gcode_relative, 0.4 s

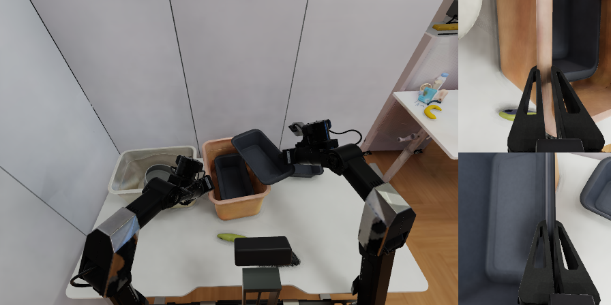R 427 -132 258, 61 48 -63, 41 -87 -28, 7. L 354 128 178, 54 -37 -75, 13 -85 51, 12. Camera -83 43 815, 69 1 -72, -2 -100 -3

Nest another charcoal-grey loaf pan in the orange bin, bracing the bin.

T1 G91 G1 X3.5 Y42.4 Z-9.7 A-1.9 B0.2 C-4.9 S0.0
T2 G91 G1 X0.0 Y0.0 Z0.0 A0.0 B0.0 C0.0 S0.0
